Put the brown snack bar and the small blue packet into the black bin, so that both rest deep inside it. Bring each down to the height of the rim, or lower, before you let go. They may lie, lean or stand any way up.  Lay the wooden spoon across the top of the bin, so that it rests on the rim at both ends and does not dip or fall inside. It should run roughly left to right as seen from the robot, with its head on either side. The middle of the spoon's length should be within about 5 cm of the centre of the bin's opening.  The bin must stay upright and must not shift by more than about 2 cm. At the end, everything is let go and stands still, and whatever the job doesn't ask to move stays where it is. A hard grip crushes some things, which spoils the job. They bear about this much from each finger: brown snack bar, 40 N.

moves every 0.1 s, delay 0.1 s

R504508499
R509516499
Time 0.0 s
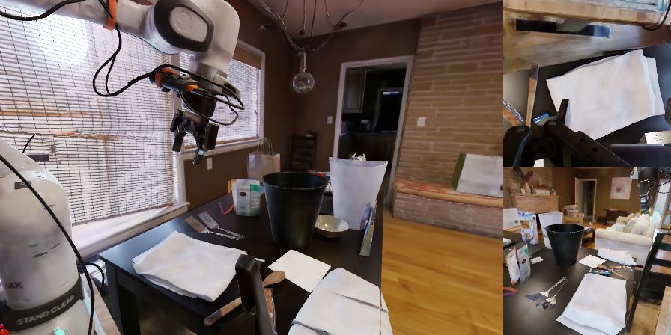C512 R457528386469595501426475563089e377463322

R516528498
R522537497500499499500
R526542495500497498500
R527544494500495498500
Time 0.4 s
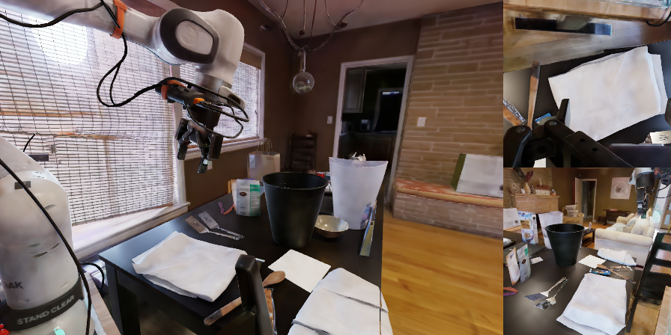C512 R460535386469595502427475563089e380462324

R527544493501492496500
R527543493501490495500
R527543494501489494500
R526542494501487494500
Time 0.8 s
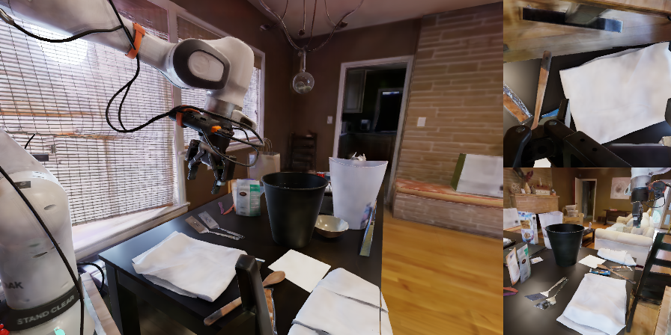C512 R468548385471596501422477559089e384461327

R526542495501486493500
R526542495501486493500
R526542495502486493500
R526542495502486493500
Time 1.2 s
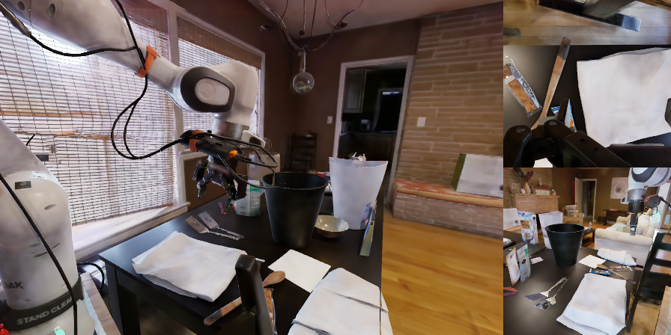C512 R475561384478597499415481549089e389459331

R526542495502485493500
R526542496501485493500
R526542496501485493500
R527543496501485493500
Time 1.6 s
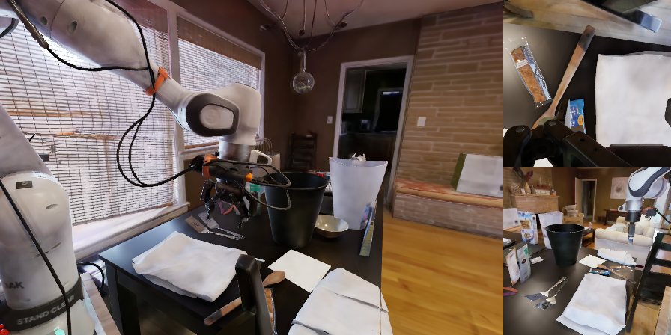C512 R482573383484599499408486537089e394459335

R527543496501485493500
R528543495501486493500
R527543496501486494500
R527543496501486494500
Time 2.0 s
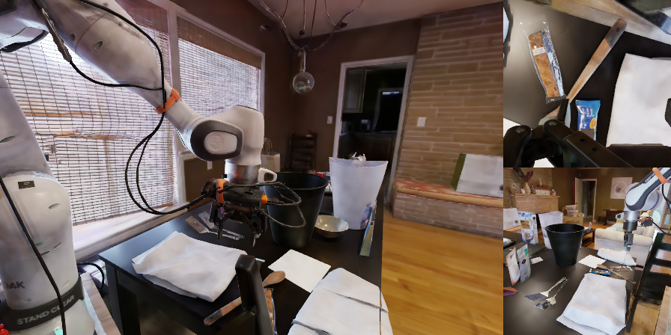C512 R490586382491600499403492524089e402458342

R527543498501488495500
R527543498501489495500
R528543498501491496500
R529543498501493497500
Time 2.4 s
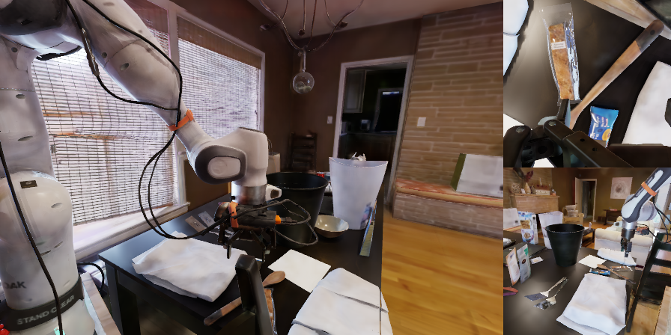C512 R496598382496600500401496513089e411460351

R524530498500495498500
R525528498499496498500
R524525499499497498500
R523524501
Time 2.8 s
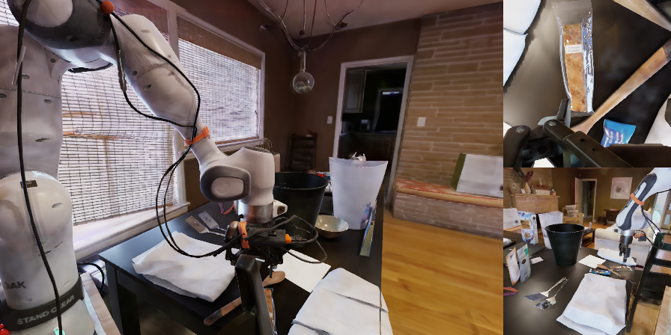C512 R501608381498600500400498509089e419463361

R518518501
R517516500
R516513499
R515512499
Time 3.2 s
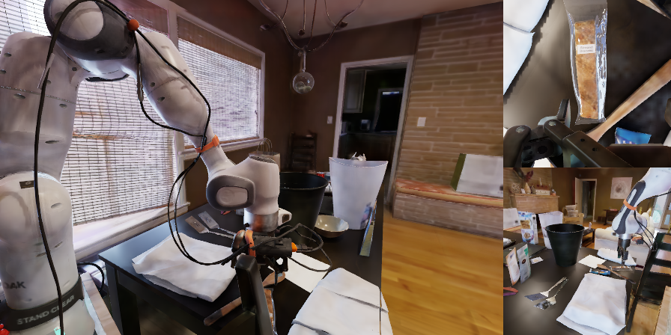C512 R505614381498600499400498508089e425466368

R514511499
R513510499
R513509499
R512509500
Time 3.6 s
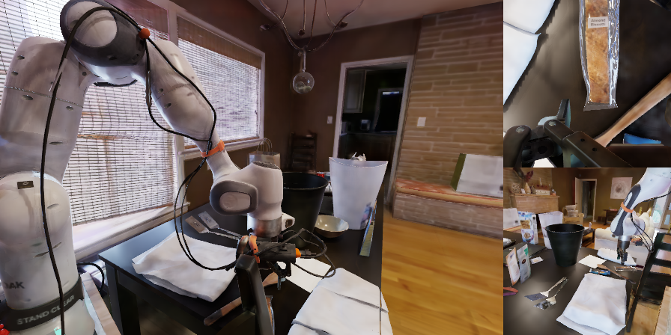C512 R507617381498600498400498508089e428468370

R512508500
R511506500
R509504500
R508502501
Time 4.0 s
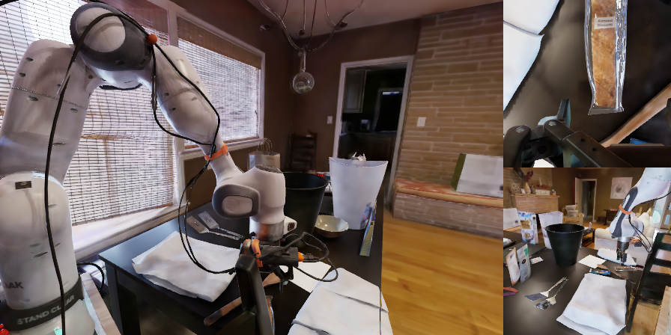C512 R508619380498600498400498508089e430470372

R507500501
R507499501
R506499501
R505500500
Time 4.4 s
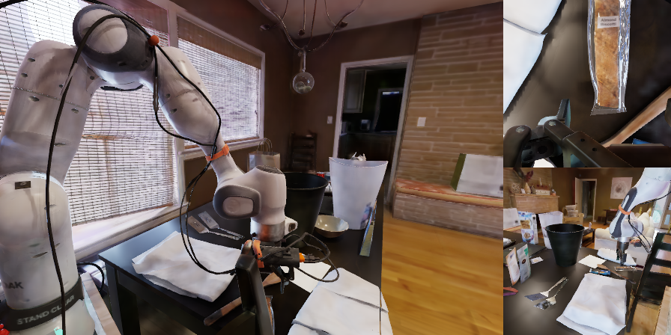C512 R509620381498600499400498507089e430470372

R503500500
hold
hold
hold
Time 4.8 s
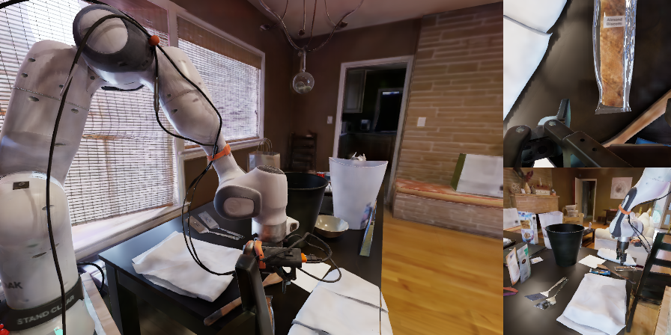C512 R510620381499600499400499507089e431471372

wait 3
R499504493500499500464
R498507486500499500464
R496512482500498500468
R495516480500498500478
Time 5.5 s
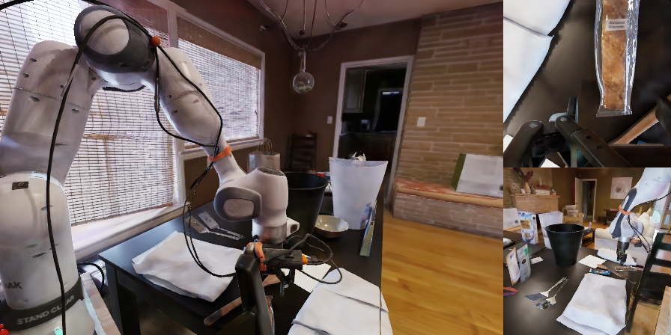C512 R511621379499600500400499506070e432471372

R494520484500498500488
R494523488
R495521493
R496519497
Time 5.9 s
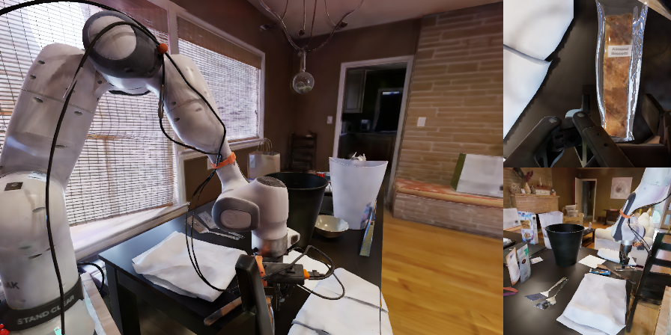C512 R510626374499600500400499505053e435473372

R497514499
R499509500
R500504500500499500460
R501501500500499500460
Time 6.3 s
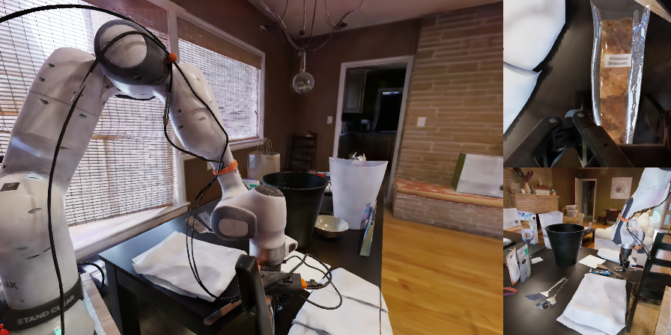C512 R509631374499600499400499504051e438476373

R501500500501500500460
R500497500500500500461
R499498499500500500471
R500500500500500500472
